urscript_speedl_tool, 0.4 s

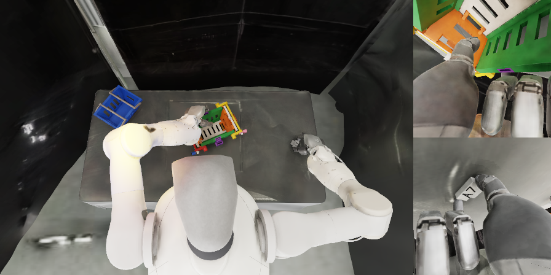R 459 1197 365, -22 97 14, -55 0 -84, 36, tips -50 -71 199, -48 -119 200, -25 -77 96, -5 -80 91, 13 -87 82. L 3 1120 479, 40 91 10, -32 4 95, 58, tips -52 63 198, -51 132 199, -25 77 98, -4 79 93, 14 85 83. Camera 1210, 0 95 32, 100 0 0

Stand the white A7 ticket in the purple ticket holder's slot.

speedl(in_tool([-0.010, 0.000, -0.042, 0.00, 0.00, 0.00]), a=5) # right
rq_move(255) # right
set_thumb([0.000, 0.000, 0.000]) # right
set_index([0.000, 0.000, 0.000]) # right
set_middle([0.000, 0.000, 0.000]) # right
set_ring([0.000, 0.000, 0.000]) # right
set_little([0.000, 0.000, 0.000]) # right
speedl(in_tool([0.000, 0.000, 0.000, 0.00, 0.00, 0.00]), a=5) # left
rq_move(91) # left
set_thumb([0.000, 0.000, 0.000]) # left
set_index([0.000, 0.000, 0.000]) # left
set_middle([0.000, 0.000, 0.000]) # left
set_ring([0.000, 0.000, 0.000]) # left
set_little([0.000, 0.000, 0.000]) # left
